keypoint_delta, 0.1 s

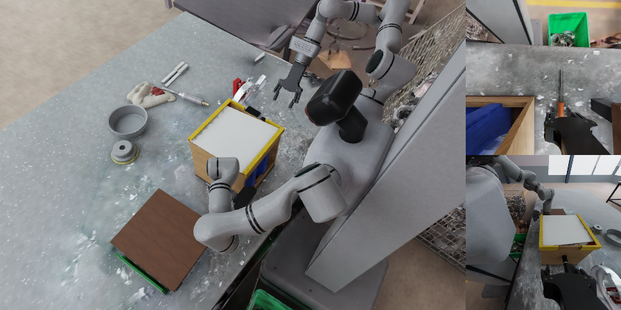R 182 818 782, -38 77 -52, -81 0 59, 59. L -35 1077 467, -1 100 1, -59 0 -81, 35. Camera 1090, 0 83 56, 100 0 0

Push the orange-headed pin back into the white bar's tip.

R500500500503500497496500502 L500501500521499526480499469
